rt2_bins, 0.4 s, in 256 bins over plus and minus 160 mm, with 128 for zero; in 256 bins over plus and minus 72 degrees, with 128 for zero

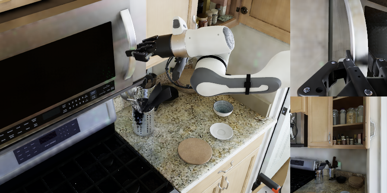R 542 418 726, 76 54 -34, -58 81 0, 31. Camera -309 922 1353, 64 -42 -65, -55 -83 0

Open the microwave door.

0 88 133 128 128 128 126 255
